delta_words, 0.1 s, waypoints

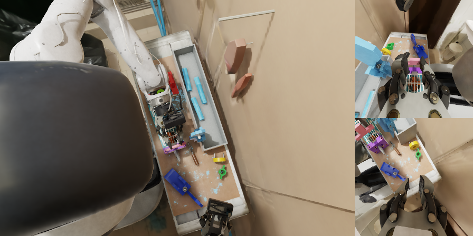R 127 897 -129, 16 76 63, 97 0 -25, 25. L -9 930 82, 33 27 -91, -93 -6 -35, 25. Camera 1056, 0 98 19, 100 0 0

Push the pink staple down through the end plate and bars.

R right 0 open 1 L right 0 tipaway 0 close 25
